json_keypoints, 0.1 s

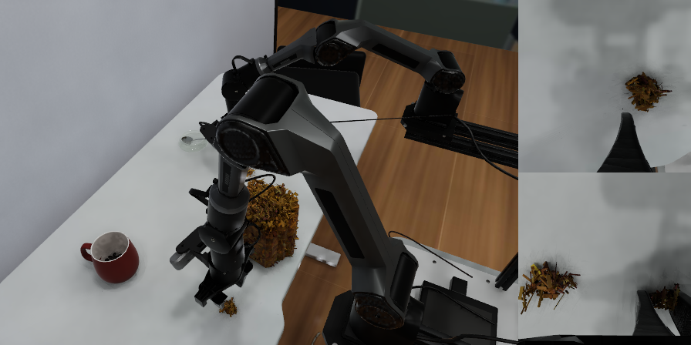R 468 -139 14, -5 -10 -99, 84 -54 1, 22. L 261 297 66, -1 0 -100, -21 -98 0, 51. Camera 39 618 780, 31 -64 -71, -90 -43 0
{"right": {"points": [474.0, -127.0, 132.8, 450.2, -127.8, 13.3, 485.8, -150.8, 13.9]}, "left": {"points": [262.3, 297.3, 186.1, 253.8, 262.5, 66.2, 268.4, 332.3, 66.1]}}

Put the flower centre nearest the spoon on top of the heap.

{"right": {"points": [471.3, -126.0, 142.5, 455.7, -132.2, 23.2, 474.3, -144.3, 23.4]}, "left": {"points": [262.1, 297.0, 186.2, 253.6, 262.1, 66.1, 268.4, 332.4, 66.2]}}
